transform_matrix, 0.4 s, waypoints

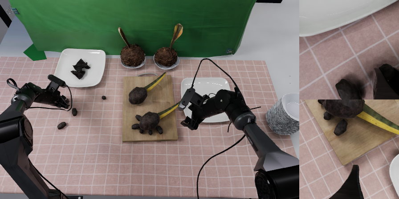R 323 -155 134, 19 37 -91, 89 -46 0, 70. L 438 380 19, 37 -22 -90, -50 -87 0, 14. Camera -28 0 863, 50 -1 -87, 2 -100 2
right matrix: 0.418 0.888 0.193 0.323 0.807 -0.461 0.370 -0.155 0.418 0.001 -0.909 0.134; gripper: 0.070
left matrix: 0.786 -0.497 0.368 0.438 -0.448 -0.868 -0.216 0.380 0.427 0.005 -0.904 0.019; gripper: 0.014

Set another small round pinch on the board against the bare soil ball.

left matrix: 0.650 -0.698 0.301 0.436 -0.632 -0.716 -0.295 0.305 0.422 0.002 -0.907 0.074; gripper: 0.000
